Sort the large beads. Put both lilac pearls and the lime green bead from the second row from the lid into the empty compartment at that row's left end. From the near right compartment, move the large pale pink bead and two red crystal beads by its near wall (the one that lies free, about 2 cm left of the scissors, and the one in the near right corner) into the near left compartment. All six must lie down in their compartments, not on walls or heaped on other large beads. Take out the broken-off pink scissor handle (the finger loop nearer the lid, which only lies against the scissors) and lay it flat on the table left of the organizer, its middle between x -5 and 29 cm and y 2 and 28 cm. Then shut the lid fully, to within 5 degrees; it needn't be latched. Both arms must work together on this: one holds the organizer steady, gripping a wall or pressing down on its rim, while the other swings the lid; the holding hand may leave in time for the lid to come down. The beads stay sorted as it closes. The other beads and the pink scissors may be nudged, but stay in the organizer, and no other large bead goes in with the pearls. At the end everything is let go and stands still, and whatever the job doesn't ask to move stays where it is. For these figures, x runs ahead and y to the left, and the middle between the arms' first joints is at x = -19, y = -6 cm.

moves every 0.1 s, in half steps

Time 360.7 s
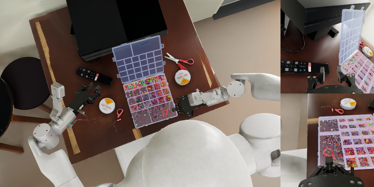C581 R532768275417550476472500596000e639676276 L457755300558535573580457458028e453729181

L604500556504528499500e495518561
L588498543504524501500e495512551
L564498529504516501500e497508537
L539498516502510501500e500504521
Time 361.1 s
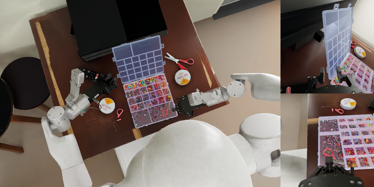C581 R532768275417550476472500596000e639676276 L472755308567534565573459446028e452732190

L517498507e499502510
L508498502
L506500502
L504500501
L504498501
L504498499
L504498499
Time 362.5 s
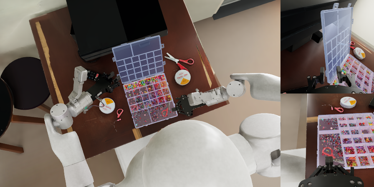C581 R532770275417550476472499596000e639677277 L474756310568534565572457446028e453732192

R497516497 L502508513
R497512495 L501508511497498497500
R499508496 L503506509e490498505
R499506498 L506504508e489498503
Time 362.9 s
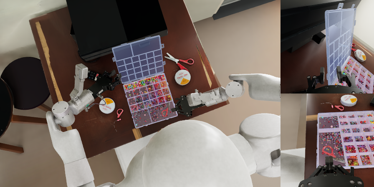C581 R532772275417550476472499596000e638679277 L475757312568534565572455447028e453733194

R499506498 L505506506
R499504498 L504504507
R499504496 L504502507
R499504498 L502502507
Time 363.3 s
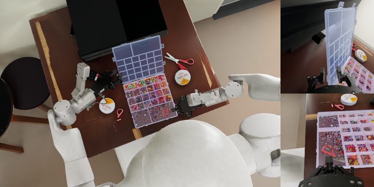C581 R532773275417550476472499596000e638679278 L477758313568534565572455447028e452733194

R499504498 L502504507
R499502498 L503504505
R499502496 L503502505
R499502496 L503502505
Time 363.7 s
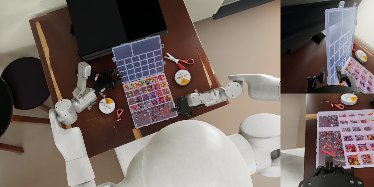C581 R532774275417550476472499596000e638680278 L477759314568534565572455447028e453733195

R499502498 L503502505
R498502499 L503504505
R500504500 L502504507
L502502507
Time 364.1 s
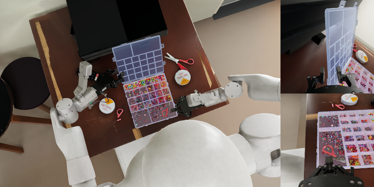C581 R532774275417550476472499596000e638680278 L478759315568534565572455447028e453733196

L501502504
R500504500 L501502504
R500504500 L503502505
R502504499 L501502504
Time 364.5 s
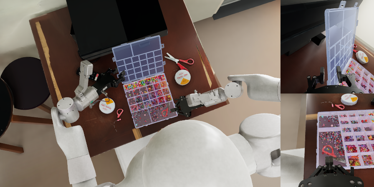C581 R531774275416549476472499596000e637680278 L479759315568534565572455447028e453733196

R502504499
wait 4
R502504501
R502506501
R502506501
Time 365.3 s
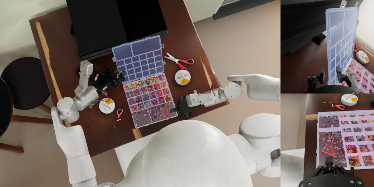C581 R531774275416549476472499596000e637681278 L479760315568534565572455447028e453733196

R504506501
R504506501
R504504501
R504504501
R504504501
R504504501
R504504501
R504504501
R504504501
R504504501
R504504501
R504504501
R504504501
R504504501 L503492490512506510500
R504504501 L507484483521512521500
R504504501 L512484474522514523500
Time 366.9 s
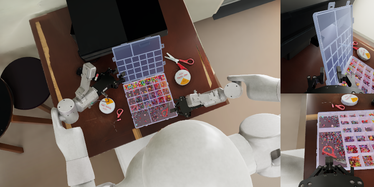C581 R531774275416549476472499596000e637681278 L479757314568534565573468440028e452732194

R504504501 L512486474523516521500
R504504501 L512488472523518521500
R504504501 L512490472521520521500
R504504501 L512492472520522518500
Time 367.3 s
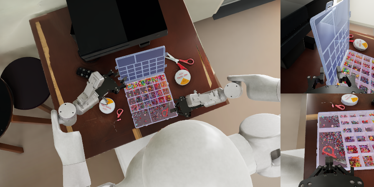C581 R531774275416549476472499596000e637681278 L481755309571534562568491427028e447730191

R504504501 L510494474520524516500
R504504501 L509496476520524518500
R504504501 L506498479517524520500e454478501
R504504501 L506496479517524520500e449476504
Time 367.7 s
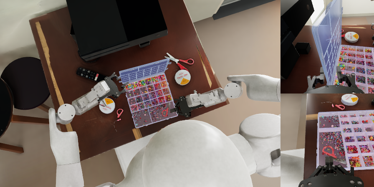C581 R531774275416549476472499596000e637681278 L483754304576536554554511416028e441727190

R504504501 L504498480519524520500
R504504501 L506500479519524520500
R504504501 L506500481520524518500
R504504501 L506498479520524518500e460476507
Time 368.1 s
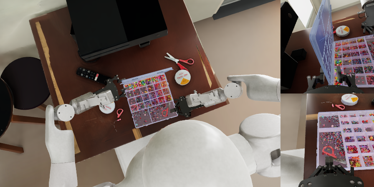C581 R531774275416549476472499596000e637681278 L484753300580539546536530412028e435724192

R504504501 L506500481520524518500e457472506
R504504501 L506502479520526516500
R504504501 L508502479520524516500
R504504501 L508506479520524516500
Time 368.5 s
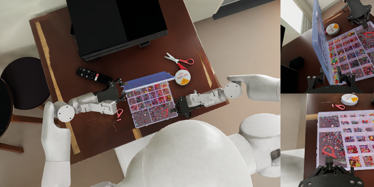C581 R531775275416549476472499596000e637681278 L486754296582543537515547413028e429721193

R504504501 L511504478521526514500e472480509
R504504501 L508506479521524514500e468476509
R504504501 L506508479520524516500
R504504501 L511508478521526513500
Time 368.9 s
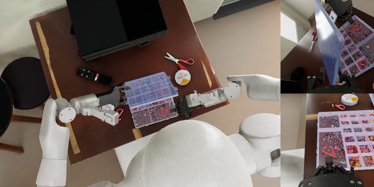C581 R531775275416549476472499596000e637681278 L488755292583547529493561421028e425718195

R504504501 L511508476521528513500
R504504501 L509512476519520512500e487488500
R504504501 L509512478522514511500e491490489
R504504501 L507512477516512511500
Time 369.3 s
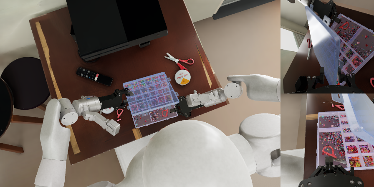C581 R531775275416549476472499596000e637681278 L490758287583550525477571434028e424716194

R504494501 L508514479514512508500
R504486501 L506514481520514510500
R501480502 L506512481516510509500
R501478504 L508512481517510507500
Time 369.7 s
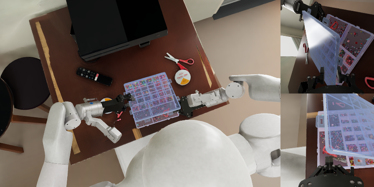C581 R533774274418551476472500596000e638679277 L490761283581553524466577446028e425717191

R503478505 L508516481519512508500
R502478507 L507518483516512509500
R502476507 L506518487516512509500
R504476507 L505520489517512507500e504502493
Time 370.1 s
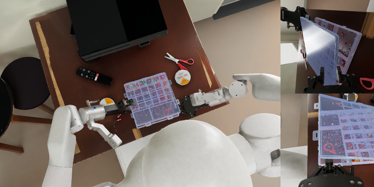C581 R536772275418551476472501596000e639676276 L491766280579556524455580460028e428719189

R506476508 L505522489517512507500e500498494
R507472511501498504520 L496518486510510507500
R507470511501498504520 L489508488503504503500
R500476508501500504515 L488504497e477480500
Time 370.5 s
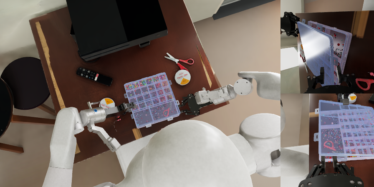C581 R539769276418551475472501596017e641673275 L491768278579557523451581468028e428718188

R500476506 L485504495502500501500e468472501
R504472507 L479506492
R503474509 L481506492501502502500
R498480508 L487496496
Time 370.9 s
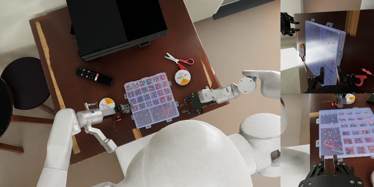C581 R542767277418551475472501596019e642670273 L488769277579557523450581470028e423714187

R493482504 L488488497e467466505
R493482504 L488486497e460460507
R493482504 L487490494
R493484504 L492488498
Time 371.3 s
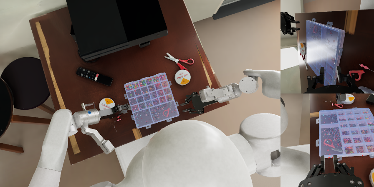C581 R543766277418551475472501596019e642669273 L485766276578558523450581470028e418709188

R491484503 L494490498
R491484503 L494490498e479476506
R491484503 L494490500e477472508
R491484503 L492494498
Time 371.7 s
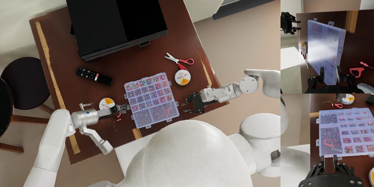C581 R543766277418551475472501596019e642669272 L484765276578558523450581470028e415705189

R491484503 L494494498
R491486503 L497492497
R491486503 L498492499e486482504
R491486503 L496494499e486480506
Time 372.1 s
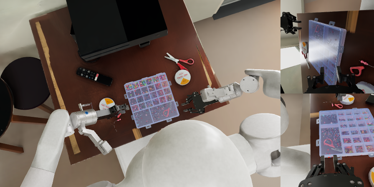C581 R543765278418551475472501596019e642669272 L483763276578557524450581470028e414703189

R491486503 L494496498
R494490500 L498494499
R498492501 L498494499
R499494502 L496496499
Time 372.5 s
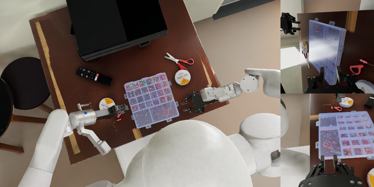C581 R542764278417550475472500596019e642668272 L483763276578558523450581470028e412701189

L496494499e488482505
R500498500 L496492499e486480506
R500496500 L496494499
L498494499
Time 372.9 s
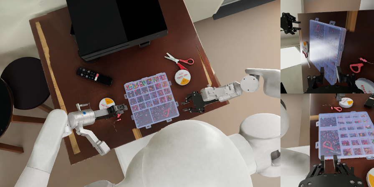C581 R542763278417550475472500596019e642668272 L482761275578558523450581470028e411698190

hold
hold
hold
hold
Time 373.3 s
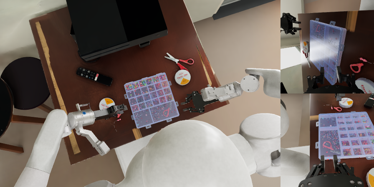C581 R542763278417550475472500596019e643668272 L482761275578558523450581470028e411698189

hold
hold
hold
hold
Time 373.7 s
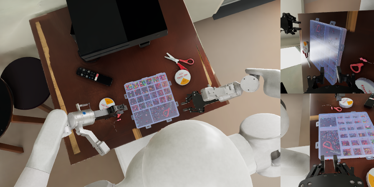C581 R542763278417550475472500596019e643668272 L482761275578558523450581470028e411698189

hold
hold
hold
hold
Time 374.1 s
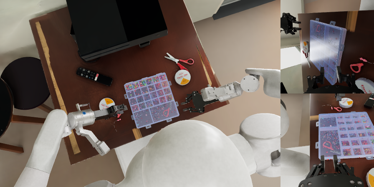C581 R542763278417550475472500596019e643668272 L482761275578558523450581470028e411698189

done
